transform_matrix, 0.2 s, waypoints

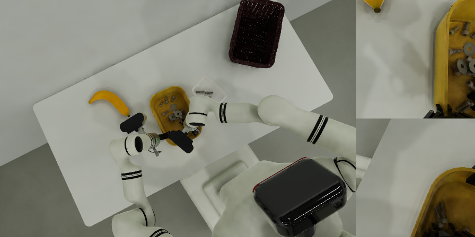R 300 60 19, -5 11 -99, 95 30 -1, 23. L 318 158 49, -7 -29 -95, -8 -95 29, 9. Camera 273 122 1007, 9 -5 -99, -53 -85 0
right matrix: -0.300 0.953 -0.050 0.300 0.946 0.304 0.111 0.060 0.121 -0.014 -0.993 0.019; gripper: 0.023
left matrix: 0.994 -0.080 -0.075 0.318 -0.098 -0.953 -0.287 0.158 -0.049 0.293 -0.955 0.049; gripper: 0.009

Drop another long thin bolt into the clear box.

right matrix: -0.298 0.953 -0.049 0.299 0.947 0.301 0.114 0.061 0.124 -0.013 -0.992 0.017; gripper: 0.024
left matrix: 0.994 -0.079 -0.076 0.318 -0.098 -0.953 -0.288 0.159 -0.050 0.294 -0.955 0.049; gripper: 0.005
